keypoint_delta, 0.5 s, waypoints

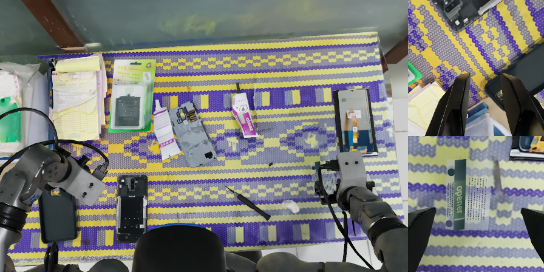R 302 887 82, -2 92 38, 100 -1 9, 79. L -259 818 83, 11 99 -8, -55 0 -83, 28. Camera 937, 0 98 21, 100 0 0

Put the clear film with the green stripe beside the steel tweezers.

R492503503491497500500501502 L500500500498500497503500504
